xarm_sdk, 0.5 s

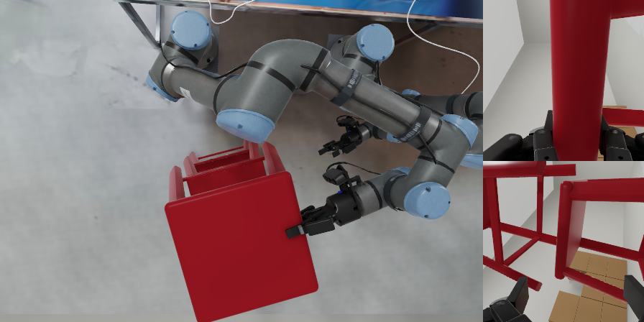R -368 -260 -122, -46 85 27, 1 31 -95, 88. L -515 17 472, -39 92 4, -1 4 -100, 38. Camera -291 192 1218, -9 -8 -99, 5 -100 7
right.set_servo_cartesian([-367.6, -260.1, -121.8, -74.2, -8.6, 26.1])
right.set_gripper_position(850)
left.set_servo_cartesian([-514.9, 16.8, 471.8, -87.8, -0.4, 23.3])
left.set_gripper_position(364)

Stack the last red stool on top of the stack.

right.set_servo_cartesian([-367.5, -259.9, -121.8, -74.3, -8.7, 26.1])
left.set_servo_cartesian([-516.8, 15.2, 449.3, -87.7, -0.5, 23.2])
left.set_gripper_position(2)
